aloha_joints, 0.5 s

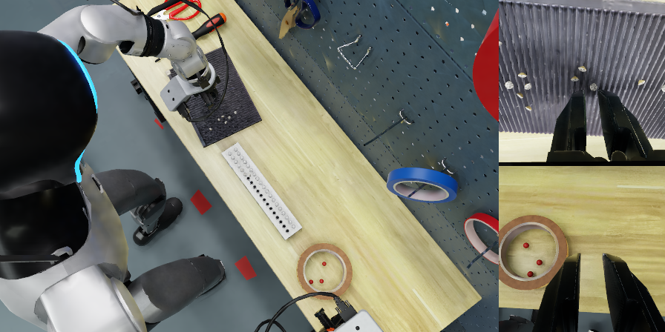R joints -6 -36 -20 9 16 36 33, 264 -324 102, 70 7 -71, 10 -99 -1, 17. L joints -69 45 -86 44 72 -41 -15, 291 195 21, 17 -1 -99, 3 100 -1, 11. Camera 144 -193 873, 15 23 -96, 85 -53 0
[-1.199, 0.777, -1.507, 0.762, 1.254, -0.712, -0.255, 0.14, -0.106, -0.621, -0.348, 0.156, 0.287, 0.632, 0.573, 0.21]

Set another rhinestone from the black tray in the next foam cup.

[-1.190, 0.770, -1.512, 0.767, 1.258, -0.705, -0.254, 0.12, -0.106, -0.621, -0.348, 0.156, 0.287, 0.632, 0.573, 0.20]
